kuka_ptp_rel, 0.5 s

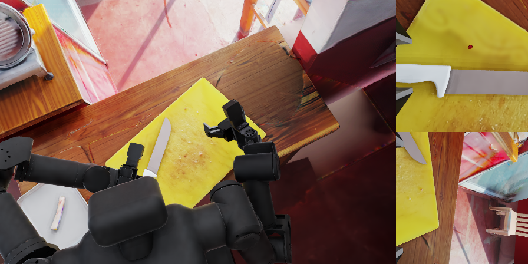R joints 22 -13 -26 -152 -1 70 42, 364 -311 236, 79 26 -56, 32 -95 0, 107. L joints 88 156 48 -125 135 2 57, 254 19 83, 16 -10 -98, -51 -86 1, 55. Camera -57 -114 1370, 32 -10 -94, -30 -96 0

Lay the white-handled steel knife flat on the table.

L: PTP_REL {A1 0.57, A2 2.37, A3 1.25, A4 1.67, A5 2.11, A6 0.16, A7 0.88}
L: GRIP(55.6)
